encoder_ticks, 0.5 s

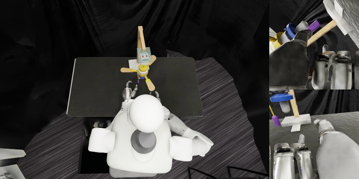R joints 9 -50 36 112 62 -9 18, 417 -86 111, 95 18 24, -3 -74 67, 42, tips -45 -75 201, -41 -125 201, -17 -80 100, 3 -81 93, 21 -87 83. L joints -1 -5 59 89 -121 -45 -27, 480 82 105, 82 -50 -27, 51 86 -4, 44, tips -39 76 200, -37 130 200, -13 80 100, 8 81 93, 26 87 83. Camera 1 43 1275, 35 2 -94, 9 -100 1
2146,1483,2456,3323,2752,1947,2253,42,-45,-75,201,-41,-125,201,-17,-80,100,3,-81,93,21,-87,83,2040,1986,2714,3062,676,1536,1739,44,-39,76,200,-37,130,200,-13,80,100,8,81,93,26,87,83

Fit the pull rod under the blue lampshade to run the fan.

2146,1483,2456,3323,2752,1947,2253,44,-44,-76,201,-41,-125,201,-17,-80,100,3,-81,93,21,-87,83,2009,2000,2750,3079,668,1563,1767,47,-39,77,200,-37,130,200,-13,80,100,8,81,93,26,87,83
